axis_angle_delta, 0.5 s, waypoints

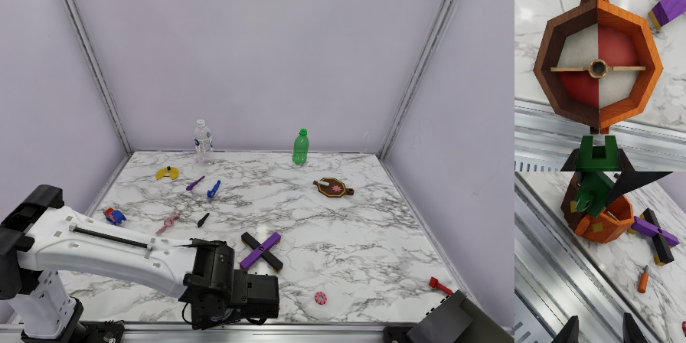R -39 -18 54, 83 34 -45, 55 -66 52, 30. L 44 73 86, 26 6 -96, 22 -98 0, 30. Camera -174 1 659, 77 -1 -64, 0 -100 1

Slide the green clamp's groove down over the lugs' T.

right position: 0.0 0.0 0.0; rotation: -0.50 0.84 0.21 0.3; gripper: 3.1
left position: 0.1 -0.1 -0.9; rotation: 0.46 -0.49 -0.74 0.3; gripper: 1.9
